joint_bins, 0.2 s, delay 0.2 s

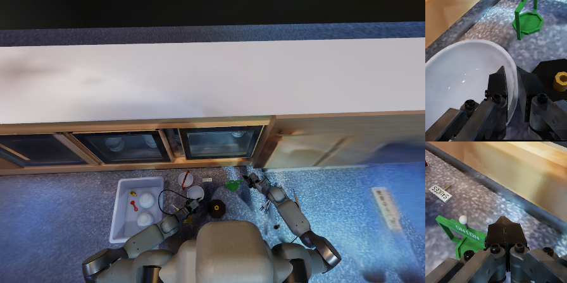R joints -59 46 1 85 26 -10 -22, 511 -198 178, 63 52 -58, 66 -75 4, 0. L joints 62 -33 26 -105 -24 4 -6, 368 91 185, 60 -57 -57, -76 -63 -18, 11. Camera 37 43 1508, 50 -3 -87, -5 -100 1

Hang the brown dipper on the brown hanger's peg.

111 110 134 129 131 139 119 0 124 103 133 144 143 133 134 0
